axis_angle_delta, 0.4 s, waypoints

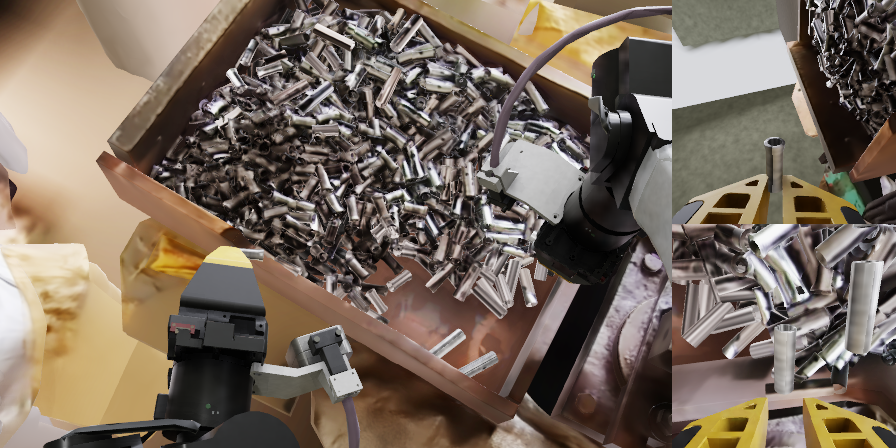R 395 -176 63, 9 -1 -100, 94 -34 9, 17. L 259 100 175, 96 22 -16, -19 14 -97, 5. Camera 108 -28 702, 36 10 -93, 27 -96 0

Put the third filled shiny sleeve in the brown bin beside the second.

right position: 0.3 0.2 -0.7; rotation: 0.60 0.30 -0.74 0.7; gripper: 2.2
left position: 0.0 0.0 0.0; rotation: 0.86 0.34 -0.39 0.1; gripper: 0.0
